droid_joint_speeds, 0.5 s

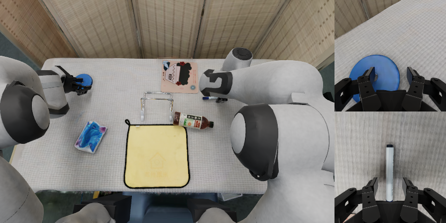R joints -2 33 -2 -118 2 150 33, 587 -291 29, -1 0 -100, -99 -12 1, 45. L joints 6 37 14 -114 -91 142 91, 627 404 37, 54 -36 -76, -62 -78 -6, 57. Camera 165 -46 863, 36 1 -93, 4 -100 0

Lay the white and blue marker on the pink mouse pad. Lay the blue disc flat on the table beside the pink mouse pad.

[0.00, 0.03, 0.00, 0.01, 0.00, 0.02, 0.00, 0.47, 0.00, 0.00, 0.00, 0.00, 0.00, 0.00, 0.00, 0.33]
